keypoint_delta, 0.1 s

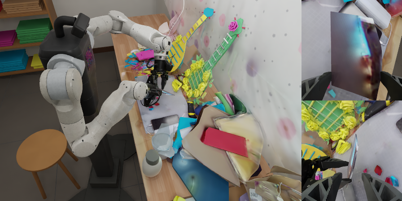R 24 772 833, 45 62 64, -14 76 -63, 31. L 42 838 932, -7 77 -63, -62 -53 -58, 68. Camera 945, 0 71 70, 100 0 0

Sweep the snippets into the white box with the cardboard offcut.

R499503519487506504481500513 L468492510534490488490492486
